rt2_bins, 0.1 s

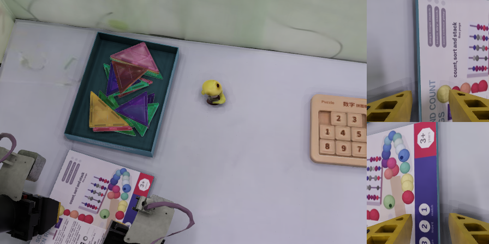R 145 96 27, 53 19 -82, -18 -93 -33, 34. L 174 251 27, 34 -39 -85, -18 -92 35, 34. Camera 56 -2 817, 35 4 -94, 11 -99 0

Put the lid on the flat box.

0 128 128 127 128 128 128 162 128 128 127 128 128 128 162
